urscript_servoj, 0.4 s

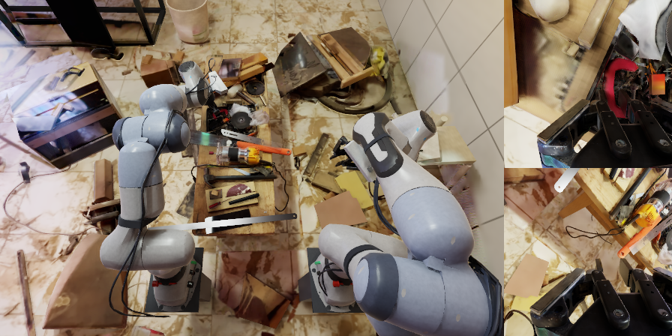R joints -15 -40 -1 -162 32 121 11, 339 -295 251, 17 44 -88, 65 62 44, 30. L joints 2 51 -10 -82 -8 140 -118, 757 197 27, 14 -23 -96, -86 -50 0, 24. Camera -164 11 1118, 48 0 -88, 0 -100 0
servoj([-0.2670, -0.7039, -0.0112, -2.8303, 0.5631, 2.1092, 0.1893]) # right
rq_move(168) # right
servoj([0.0395, 0.8863, -0.1718, -1.4253, -0.1338, 2.4476, -2.0588]) # left
rq_move(186) # left

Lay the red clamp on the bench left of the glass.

servoj([0.0403, 0.8765, -0.1728, -1.4391, -0.1357, 2.4506, -2.0614]) # left
rq_move(255) # left
